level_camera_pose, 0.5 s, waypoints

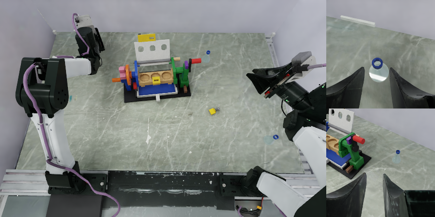R 293 486 331, -62 0 78, 78 -1 62, 24. L -328 649 622, -28 28 92, 96 2 29, 37. Camera 720, 0 92 39, 100 0 0
R573621333438500578578499562024 L418662406472528592596502529037

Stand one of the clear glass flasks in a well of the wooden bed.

R573621333438500579579500562024 L417663409472526592596501529036
